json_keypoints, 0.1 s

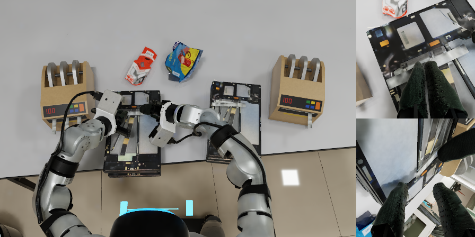R 396 65 123, 39 68 -62, 1 67 74, 28. L 392 138 112, 63 -29 -72, -42 -91 0, 0. Camera 13 -7 944, 40 -2 -92, -2 -100 1
{"right": {"points": [349.5, -16.3, 197.6, 396.0, 49.3, 105.4, 396.5, 81.6, 141.1]}, "left": {"points": [316.7, 172.6, 198.8, 387.7, 128.7, 112.0, 396.2, 146.8, 112.1]}}

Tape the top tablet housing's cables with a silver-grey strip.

{"right": {"points": [340.5, -30.3, 203.7, 386.4, 42.1, 116.2, 393.6, 69.4, 156.3]}, "left": {"points": [313.0, 172.2, 185.2, 379.4, 130.4, 93.9, 387.9, 148.5, 94.0]}}
